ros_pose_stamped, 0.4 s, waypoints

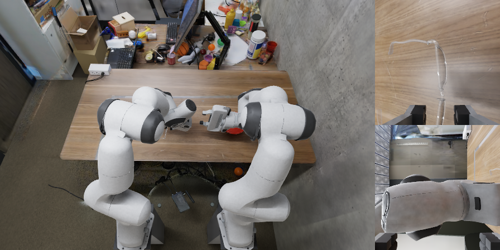R 448 -90 223, 1 100 9, 0 9 -100, 78. L 483 103 66, 7 46 -89, 0 -89 -46, 26. Camera -185 -1 1176, 53 -1 -85, 0 -100 1
right_pose: {position: {x: 0.4484, y: -0.0900, z: 0.2226}, orientation: {x: -0.675, y: 0.002, z: -0.004, w: 0.737}}
right_gripper: {position: 0.0779}
left_pose: {position: {x: 0.4832, y: 0.1031, z: 0.0659}, orientation: {x: -0.971, y: 0.009, z: -0.036, w: 0.236}}
left_gripper: {position: 0.0262}

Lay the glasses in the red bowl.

right_pose: {position: {x: 0.4484, y: -0.0902, z: 0.2227}, orientation: {x: -0.675, y: 0.005, z: -0.006, w: 0.738}}
right_gripper: {position: 0.0775}
left_pose: {position: {x: 0.4915, y: 0.1170, z: 0.0324}, orientation: {x: -0.968, y: 0.006, z: -0.011, w: 0.252}}
left_gripper: {position: 0.0258}
